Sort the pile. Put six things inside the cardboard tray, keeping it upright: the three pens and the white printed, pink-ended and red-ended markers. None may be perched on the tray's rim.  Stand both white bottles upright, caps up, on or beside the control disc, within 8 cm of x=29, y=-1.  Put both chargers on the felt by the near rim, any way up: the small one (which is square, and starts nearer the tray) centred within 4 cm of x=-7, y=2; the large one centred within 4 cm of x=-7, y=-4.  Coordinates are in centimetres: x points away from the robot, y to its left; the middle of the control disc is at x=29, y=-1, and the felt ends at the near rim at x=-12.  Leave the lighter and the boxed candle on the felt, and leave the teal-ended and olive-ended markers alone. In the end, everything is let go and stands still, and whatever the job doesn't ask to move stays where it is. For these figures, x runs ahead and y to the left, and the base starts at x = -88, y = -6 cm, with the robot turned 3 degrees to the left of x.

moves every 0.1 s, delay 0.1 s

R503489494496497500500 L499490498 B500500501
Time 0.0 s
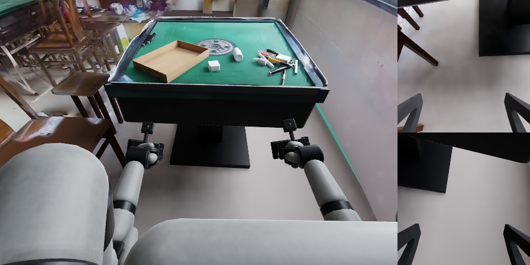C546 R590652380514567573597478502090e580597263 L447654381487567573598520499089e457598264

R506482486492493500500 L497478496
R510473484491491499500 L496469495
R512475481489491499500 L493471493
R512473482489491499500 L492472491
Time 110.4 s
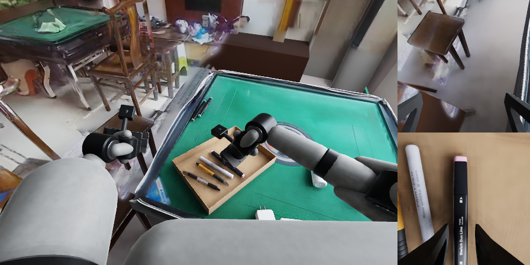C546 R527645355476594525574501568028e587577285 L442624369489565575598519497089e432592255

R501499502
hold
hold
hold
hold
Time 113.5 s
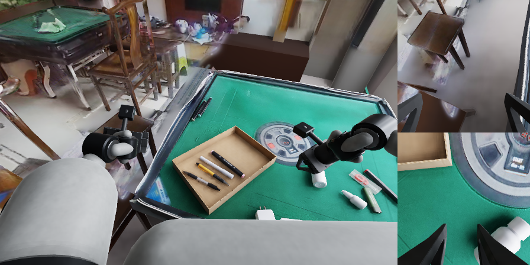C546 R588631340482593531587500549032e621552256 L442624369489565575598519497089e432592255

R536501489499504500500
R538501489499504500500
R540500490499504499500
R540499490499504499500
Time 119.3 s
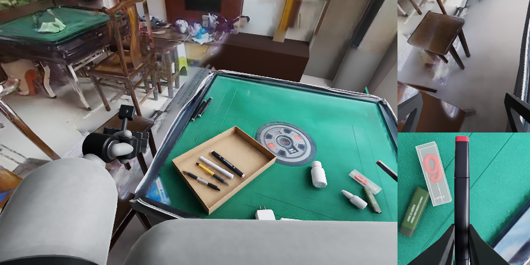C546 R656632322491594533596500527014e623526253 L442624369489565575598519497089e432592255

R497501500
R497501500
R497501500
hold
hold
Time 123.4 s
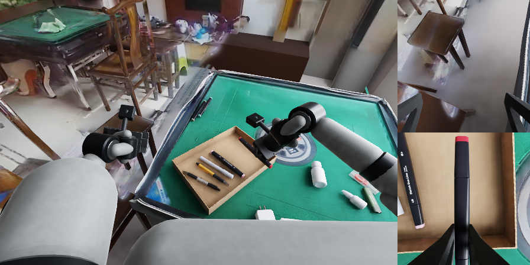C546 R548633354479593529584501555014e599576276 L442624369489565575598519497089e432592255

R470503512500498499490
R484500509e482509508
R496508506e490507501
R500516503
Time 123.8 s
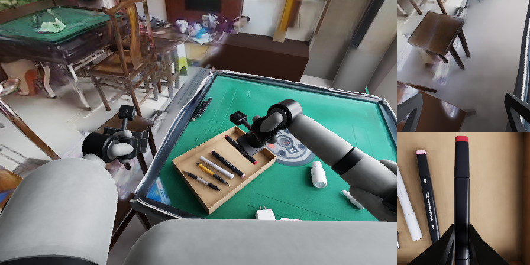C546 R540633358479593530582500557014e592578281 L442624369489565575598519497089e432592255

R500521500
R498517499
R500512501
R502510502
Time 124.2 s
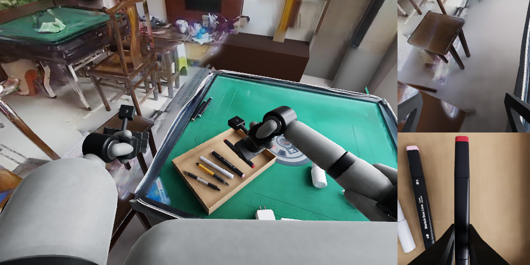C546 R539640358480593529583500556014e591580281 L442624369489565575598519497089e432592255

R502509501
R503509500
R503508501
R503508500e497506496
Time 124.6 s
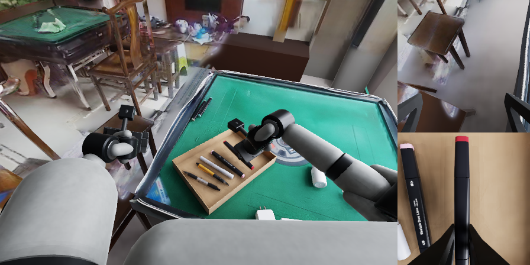C546 R539643358480593530583500556014e590580281 L442624369489565575598519497089e432592255

R502508500e496506496
R501505499499500500516
R502501500500499500516
R504500501500500499514
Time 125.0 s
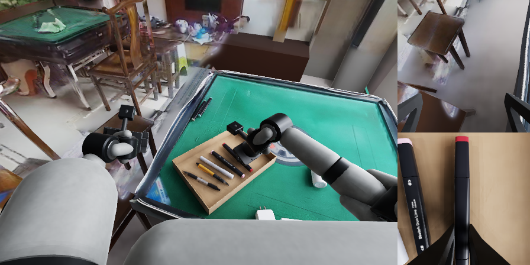C546 R539645358479593529583501556027e589582280 L442624369489565575598519497089e432592255

R504500501
R504500501
R504500502
R503500502
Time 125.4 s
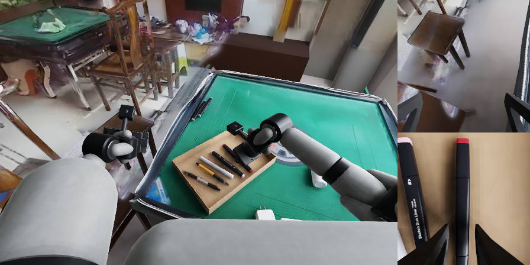C546 R539645358479593529582501557028e589582280 L442624369489565575598519497089e432592255

R502500501
hold
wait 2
R501488500
R501476499
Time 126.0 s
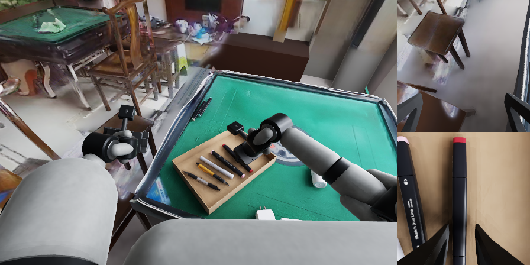C546 R540645357481594528583500556028e590581280 L442624369489565575598519497089e432592255

R502466499
R507465498
R521478490
R530490484
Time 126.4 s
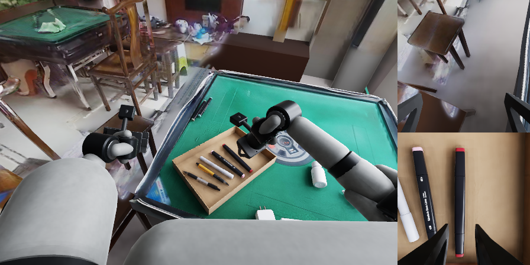C546 R542632357479593530582500557028e593580278 L442624369489565575598519497089e432592255

R535500478
R533503476
R530500479
R531500480500501501500e525489475
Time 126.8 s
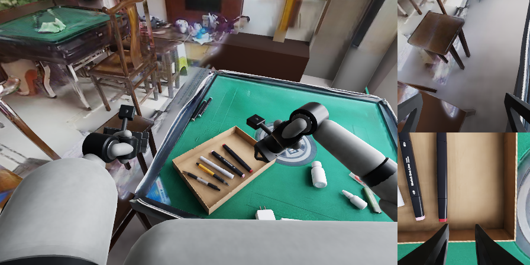C546 R556631349481594530583499556028e604576270 L442624369489565575598519497089e432592255

R532502479e525487474
R531503477
R531503477
R531501478499501500500
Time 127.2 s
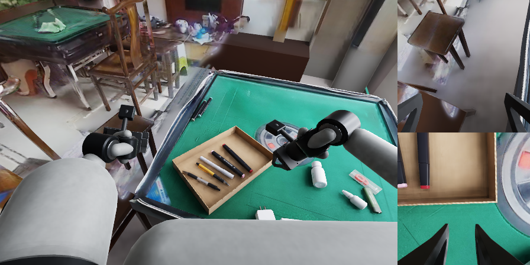C546 R569631342481593531583499555028e613570260 L442624369489565575598519497089e432592255

R530502477
R529503476498501500500e521465481
R530503476498502500500e520459484
R532501477499504499500
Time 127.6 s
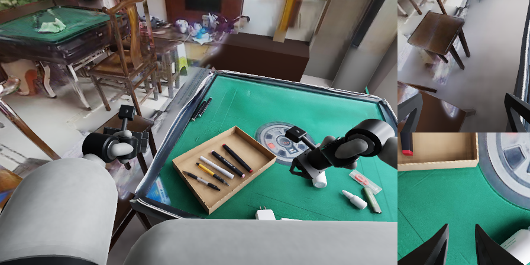C546 R580631334480593530585501553028e620556253 L442624369489565575598519497089e432592255

R533502478499504499500
R531507472497505499500
R536505473497508497500e492415523
R542501476498509496500
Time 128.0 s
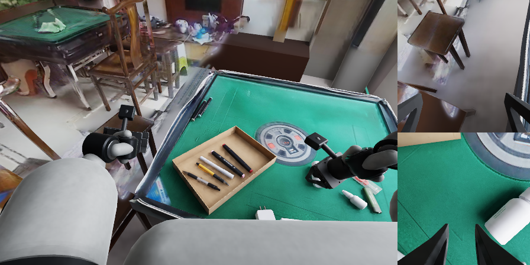C546 R591633325481593531589503546028e623532254 L442624369489565575598519497089e432592255

R540495485500511497505
R535492490502512499505
R533495486501513500500
R533497484500514500500
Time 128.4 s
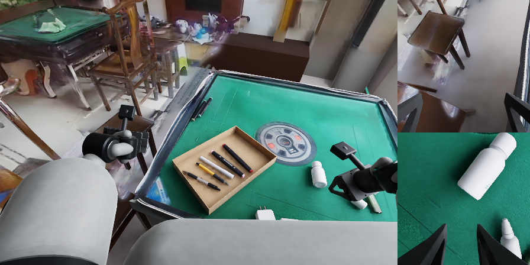C546 R605633317488594533595501531032e620516256 L442624369489565575598519497089e432592255

R533497485500516499500e497487493
R533497485500517499500e497490492
R533496487501518500500
R533496488502520500500
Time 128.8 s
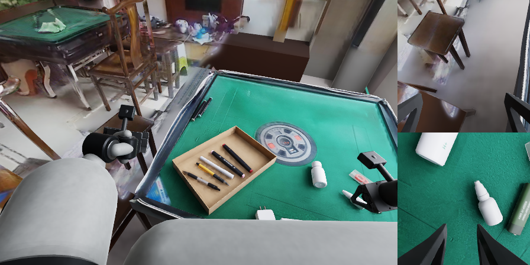C546 R617633310495594534600502509032e619512255 L442624369489565575598519497089e432592255

R535497484501520499500
R534497483500520499500
R535497484500520499500
R536496485500520498500
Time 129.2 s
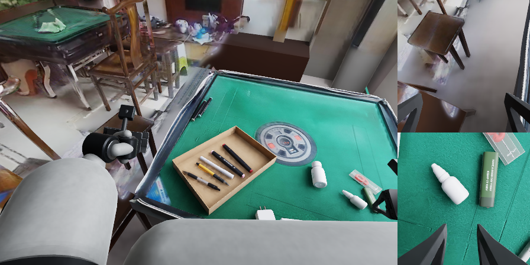C546 R629632303504594534598502482032e618509253 L442624369489565575598519497089e432592255

R535497483500520499500
R535497483500520499500
R534497484501519499500
R521498491501512499500
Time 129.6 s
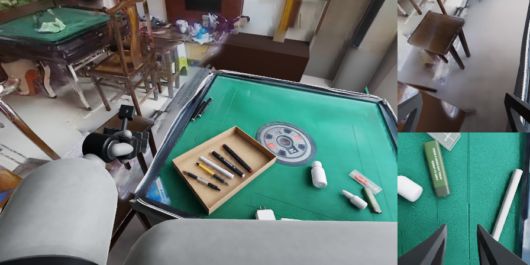C546 R643632296514594531590501456032e617509252 L442624369489565575598519497089e432592255

R516500492500510500500
R516501492500511500500
R518501490500512500500
R513502491500509500500
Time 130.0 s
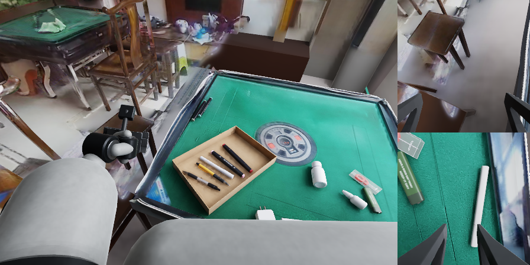C546 R649632293519594529583500445032e617509252 L442624369489565575598519497089e432592255

R508504494500506500500
R505507496500504500500
R503508496500503500500
R503508496500503500500
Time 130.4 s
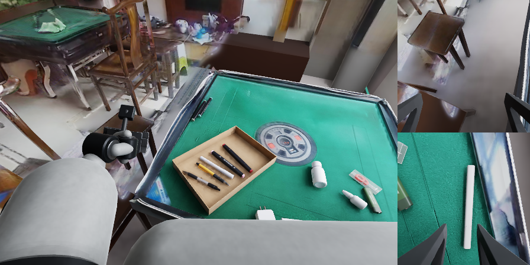C546 R651634291520594528581501441032e618511252 L442624369489565575598519497089e432592255

R503508497500503500500
R503508497500503500500
R502506497
R502502499
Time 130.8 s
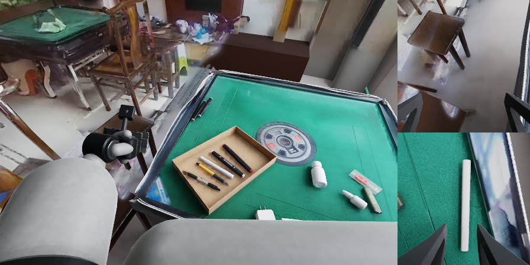C546 R652637290519594528579501439032e619513251 L442624369489565575598519497089e432592255

R502500500e502503496
R502500500e501502496
hold
hold
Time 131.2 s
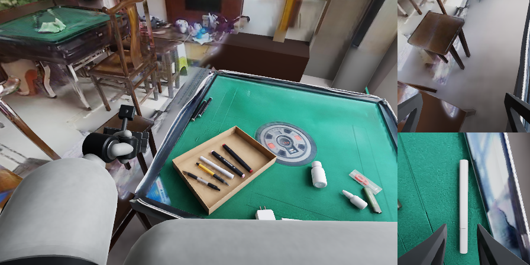C546 R653637290520594528579502438032e619514251 L442624369489565575598519497089e432592255

hold
R500500498
hold
hold
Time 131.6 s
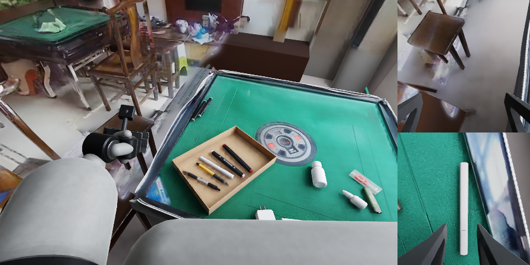C546 R653637291521594528579501438032e620516251 L442624369489565575598519497089e432592255

R499513497
R499526495
R499528495
R498523497
R501511502
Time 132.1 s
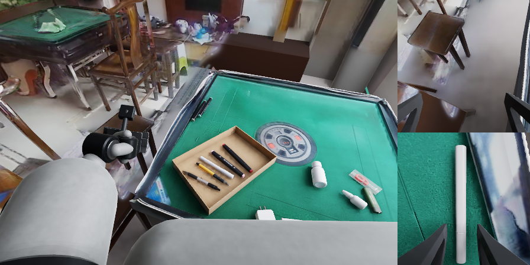C546 R651646288520594527578501438032e621521251 L442624369489565575598519497089e432592255

R503504503
R502501502500500499468
R502500501500500499468
R502500501500500500481
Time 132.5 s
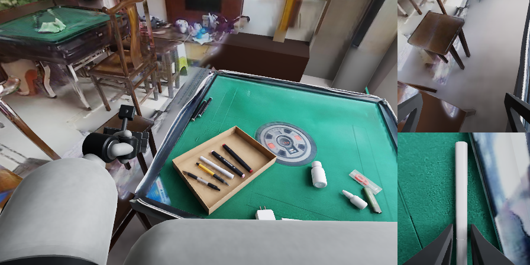C546 R652647289520594527578501438011e622523251 L442624369489565575598519497089e432592255

R501500500500500500491
R502499501501500500491
R500500501500500500491
R500494500
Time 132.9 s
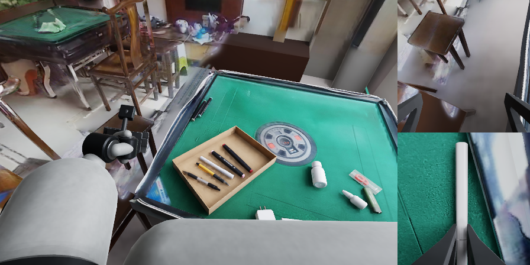C546 R652647289521594527578501438011e621522251 L442624369489565575598519497089e432592255

R500488501
R500479501
R500474501
R500468501
R499465501
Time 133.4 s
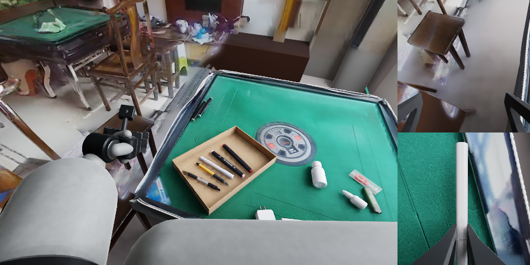C546 R653639289521594527578500438011e620516251 L442624369489565575598519497089e432592255

R499476501
R500490502
R497499500
R496501499
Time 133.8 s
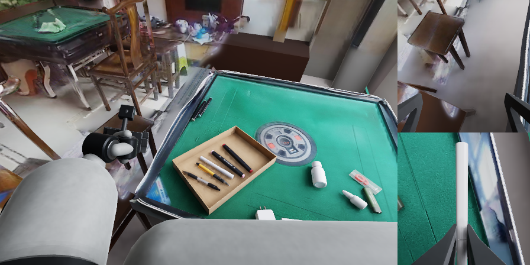C546 R654632290522594527579499438011e618510250 L442624369489565575598519497089e432592255

R496500499
R497500499
R497500499
hold
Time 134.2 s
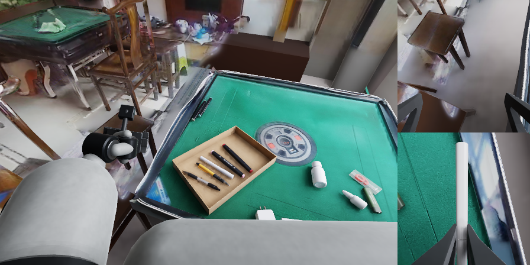C546 R653633290522594527578500438011e618510250 L442624369489565575598519497089e432592255

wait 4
R488500507500493500491
R477500514501487500491
R470499520501483500491
R474497523501483499491
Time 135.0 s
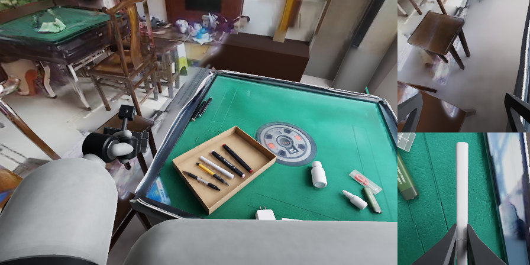C546 R644634293515594530586502449011e618510251 L442624369489565575598519497089e432592255

R474497523500482498491
R473499519499482498491
R471500519500482499491
R471500520500482499491
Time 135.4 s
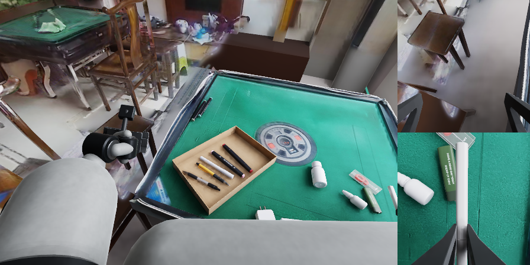C546 R633633303508594534596502472011e618511251 L442624369489565575598519497089e432592255

R471500520500483499491
R471500520500483499491
R471500520501483499491
R471500520501482499491
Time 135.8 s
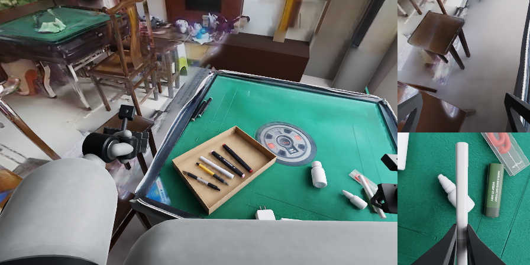C546 R621632311499594535600502496011e619513252 L442624369489565575598519497089e432592255

R471500519500483499491
R470500520500484499491
R469500521501486500491
R468501521501487500491
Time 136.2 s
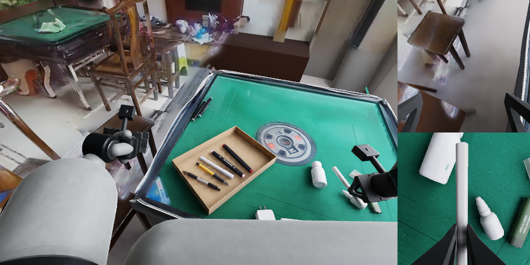C546 R609632319492594534598502518011e621520253 L442624369489565575598519497089e432592255

R470501520501487499491
R469501521501488499491
R470501520501490499491
R469501521501491500491
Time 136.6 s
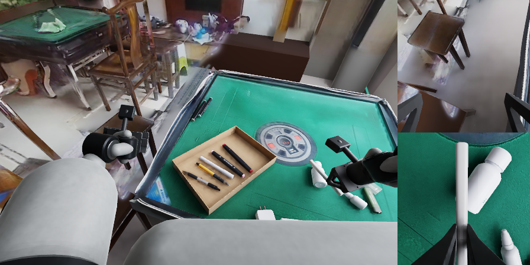C546 R598632327487594532594501534011e623533253 L442624369489565575598519497089e432592255

R469500521501492500491
R468500523502493501491
R468499524502494501491e489543510
R469496528503496501491e486536516
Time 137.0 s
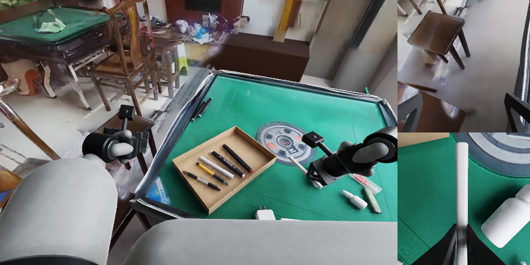C546 R585634334483594529590502544011e622551254 L442624369489565575598519497089e432592255

R470493529503497500491
R470494529503497500491
R470497526502497499491
R471497526502497499491
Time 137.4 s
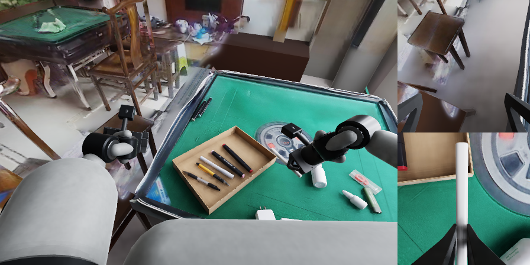C546 R573633342481594529587502549011e615563262 L442624369489565575598519497089e432592255

R471495527502498500491
R472495527502498500491e476518524
R472496527502498499491
R470498524501497500491
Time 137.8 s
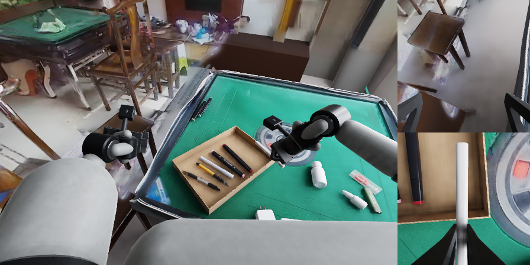C546 R562633352481594529585502552011e607570271 L442624369489565575598519497089e432592255

R469499524501497500491
R471499526502497499491
R472500524502497499491
R483499515
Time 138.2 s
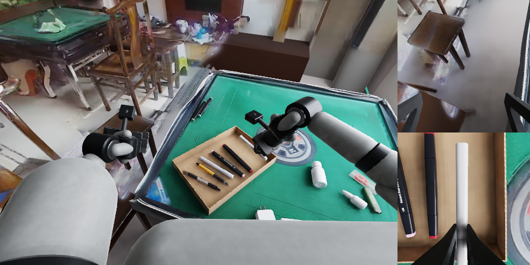C546 R549634360479594528583502556011e599572280 L442624369489565575598519497089e432592255

R494507510
R500515507
R500519505
R497514505
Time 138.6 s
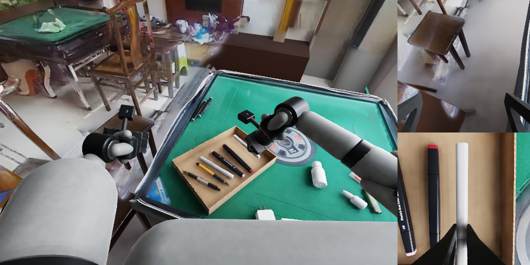C546 R547638362480594528582501557011e595573283 L442624369489565575598519497089e432592255

R499511504
R501510503
R502509502
R502509502
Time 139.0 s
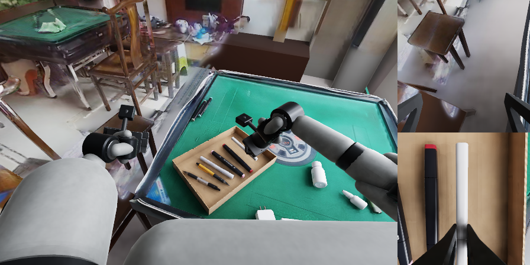C546 R547641363479594528582501557011e594574283 L442624369489565575598519497089e432592255

R502509501
R502508502
R502508501
R502505502500500500516
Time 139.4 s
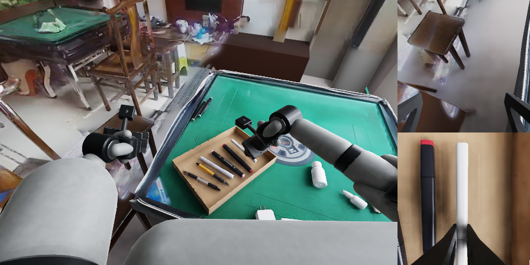C546 R547644363479594528582501557011e593574283 L442624369489565575598519497089e432592255

R502502502500500500516
R502501503501500499514
R502500503
R502500503
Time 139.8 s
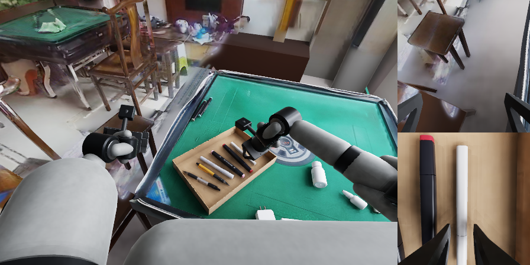C546 R546645362479594527582502557025e593575283 L442624369489565575598519497089e432592255

R503500503
R502500502
R502500501
hold
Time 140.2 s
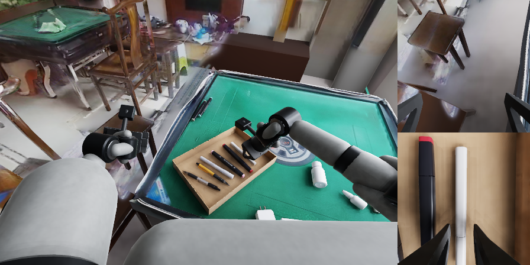C546 R547645363479594528582501557025e593574283 L442624369489565575598519497089e432592255

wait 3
R500488500
R500476500
R503467498499501500500
R510464499499503500500
R523476494496505499508
